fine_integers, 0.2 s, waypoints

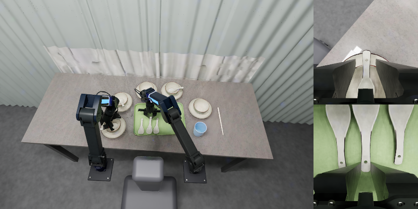R 362 5 40, -20 -2 -98, 6 100 -3, 16. L 251 313 114, -26 43 -87, 81 58 5, 35. Camera -196 -45 1143, 52 1 -85, 3 -100 1
36226,543,3989,-930,-29379,360,1617,25104,31259,11448,-12114,-23809,-3836,3520

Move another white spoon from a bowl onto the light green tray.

36430,1380,3738,-548,-29469,1,0,25120,31236,11427,-12123,-23806,-3851,3616
